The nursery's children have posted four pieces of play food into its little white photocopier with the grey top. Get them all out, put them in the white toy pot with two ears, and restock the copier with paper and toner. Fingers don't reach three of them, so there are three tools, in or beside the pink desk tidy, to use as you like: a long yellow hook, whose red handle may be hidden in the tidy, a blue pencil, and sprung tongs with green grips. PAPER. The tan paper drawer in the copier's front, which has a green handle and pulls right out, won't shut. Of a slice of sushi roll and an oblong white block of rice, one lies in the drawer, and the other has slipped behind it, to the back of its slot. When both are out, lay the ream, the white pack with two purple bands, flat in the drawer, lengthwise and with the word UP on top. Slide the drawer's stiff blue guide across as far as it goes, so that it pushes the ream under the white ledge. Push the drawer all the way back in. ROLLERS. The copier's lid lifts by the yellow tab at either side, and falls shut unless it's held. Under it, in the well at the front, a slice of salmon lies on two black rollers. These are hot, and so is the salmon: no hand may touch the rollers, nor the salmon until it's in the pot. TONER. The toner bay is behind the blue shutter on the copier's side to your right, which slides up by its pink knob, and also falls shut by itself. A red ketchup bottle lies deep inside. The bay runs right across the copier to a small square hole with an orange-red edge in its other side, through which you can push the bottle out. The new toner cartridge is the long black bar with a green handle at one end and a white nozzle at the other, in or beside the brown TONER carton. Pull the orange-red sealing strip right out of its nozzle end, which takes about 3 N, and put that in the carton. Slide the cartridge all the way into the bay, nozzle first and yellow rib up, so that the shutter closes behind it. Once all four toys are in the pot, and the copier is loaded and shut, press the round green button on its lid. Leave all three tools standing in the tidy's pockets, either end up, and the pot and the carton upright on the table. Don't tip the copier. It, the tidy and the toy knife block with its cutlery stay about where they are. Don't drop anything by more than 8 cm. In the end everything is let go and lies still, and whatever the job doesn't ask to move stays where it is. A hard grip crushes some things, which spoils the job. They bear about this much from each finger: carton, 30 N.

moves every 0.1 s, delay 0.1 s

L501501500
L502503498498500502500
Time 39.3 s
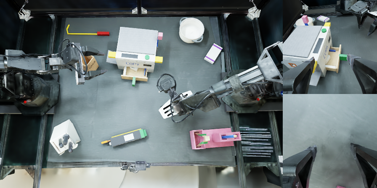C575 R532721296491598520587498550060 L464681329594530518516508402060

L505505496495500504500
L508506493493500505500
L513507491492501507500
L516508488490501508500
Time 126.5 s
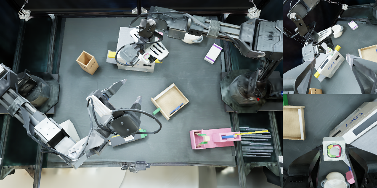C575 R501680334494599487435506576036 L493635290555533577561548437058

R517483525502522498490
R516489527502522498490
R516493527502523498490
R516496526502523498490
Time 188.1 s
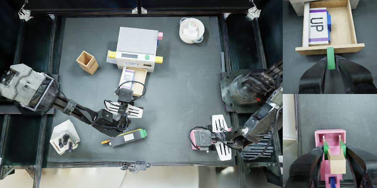C575 R555700260467594497493500600034 L484720306516565574598499480011

R497481496 L498499497
R497481496 L498500499
R498487496
R497487496
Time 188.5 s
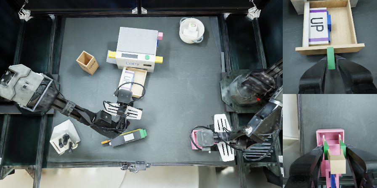C575 R555695259467594497493500600034 L483720305516565574598499480011

R497487495
R497486494
R498490495
R498491495
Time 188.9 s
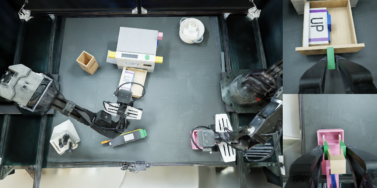C575 R555692259467594498493500600034 L483719305516565574598499480011

R498492495
R498490494
R498490495
R498490494
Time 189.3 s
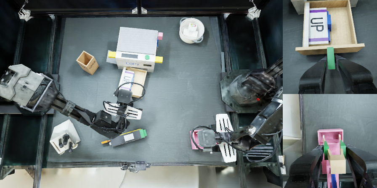C575 R555690259467594498493500600034 L483719305516565574598499479011

R498492494
R498494495
R499495495
R499495495
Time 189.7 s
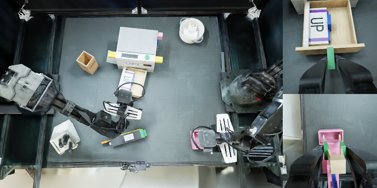C575 R555689259467594498493500600034 L483719305516565574598499479011

R499496495
R499496495
R499497496
R500498497
hold
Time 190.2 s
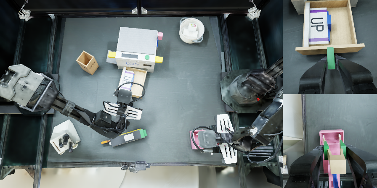C575 R554688258467594497493501600034 L483719305516565574598499479011

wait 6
L501501502
L503500505500498500490
L504500506
L505500508
L506501509500497500490
L507501512500496500490
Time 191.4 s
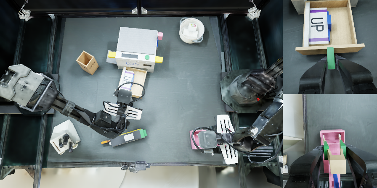C575 R554688258467594496493501600034 L483719305516565574598499480011

L509502513500495500490
L509503514501495500490
L508503512501496500490
L508503512501496501490
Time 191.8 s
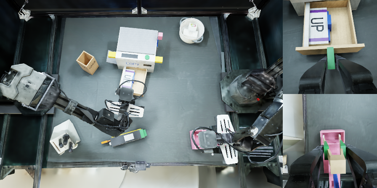C575 R555688258467594497493501600034 L485719306514566574599498483011

L509503512500496501490
L507503512500497501490
L505503510
L504503507
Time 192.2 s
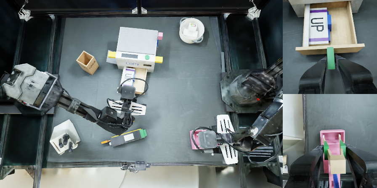C575 R554688258467594497493501600034 L486719308511566574599498486011

L504503507
L505502506
L504503507
L504501505
L502501503
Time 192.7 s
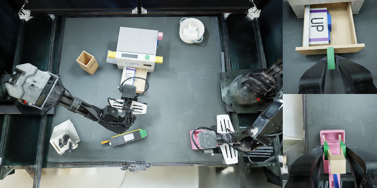C575 R554688258466594497493501600034 L487720310510566575599499487011

hold
hold
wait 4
L502501502500499500490
L504502506499498500490
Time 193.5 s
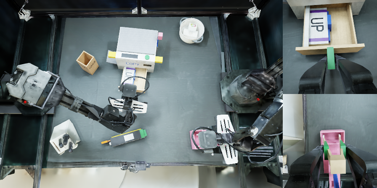C575 R554688258466594497493501600034 L487720310510566575599499488011

L505502510498497500490
L505501512498497500490
L505500515
L504500518
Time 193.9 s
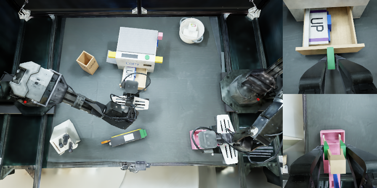C575 R554688258466594496493501600034 L488721314507567574600499490011

L504500521
L503500523
L502499524
L502499524
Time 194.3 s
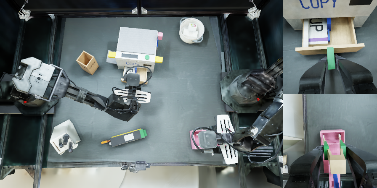C575 R554688258466594496493501600034 L490721321507567574600499492011

L501498523
L501497521
L501497515
L500497513
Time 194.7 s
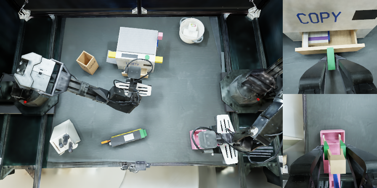C575 R554688258466594496493501600034 L490722329507567574600500491012

L500497512
L501496512
L500497510
L500497510
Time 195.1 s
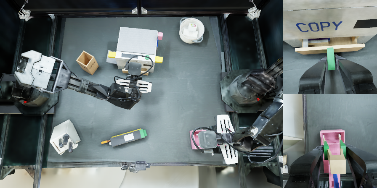C575 R554688258466594496493501600034 L491722332507567574600500491012

L501497511
L500497514
L501497512
L500497510
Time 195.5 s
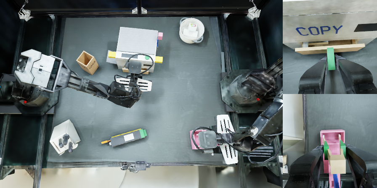C575 R554688258466594496493501600034 L491722333507567574600500491012

L500497508
L499498507
L499498507
L500498506
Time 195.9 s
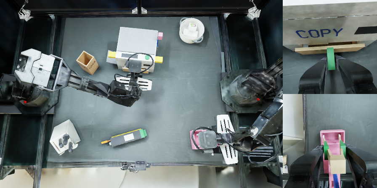C575 R554688258466594497493501600034 L491722334507567574600500491012

L499498505
L500498502
L500498502
L500498502
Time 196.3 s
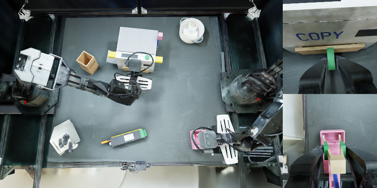C575 R554688258466594497493501600034 L491721335507567574600500490012

L500498502
L500498502
L500499502
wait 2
L500499502
L500499503
L501499504
L501499504
L500500505
L500499505500500500523
L500499505500500500523
L501500501500500500517
L502501496
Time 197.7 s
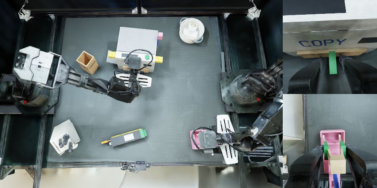C575 R554688258466594497493501600034 L491721337507567574600499492032

L501501496
L501501496
L501501497
L499486478
L497470460
L494469465504506504500
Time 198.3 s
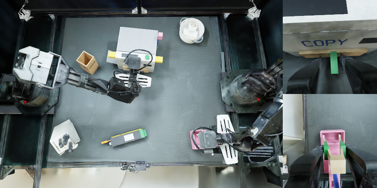C575 R554688258466594497493501600034 L489719337505566575600501493033

L494476474508512509500
L491482487511514512500
L487486496513513513500
L486486496513513513500
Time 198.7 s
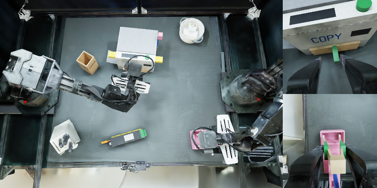C575 R554688258466594497493501600034 L487710332506559581598512483033

L487486494513514514500
L487487493513515514500
L487486494513515514500
L487487494513514514500
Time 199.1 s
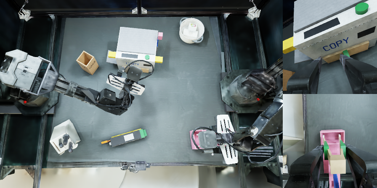C575 R554688258466594497493501600034 L483705334510546588591532473033

L487487494513514513500
L486488495513514514500
L487489495513515514500
L487492495513514514500
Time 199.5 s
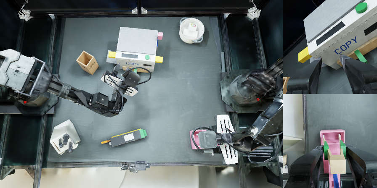C575 R554688258466594497493501600034 L478700335517534593579552467033

L487493496514514514500
L487496496514514514500
L487497496514514514500
L487499495513514514500
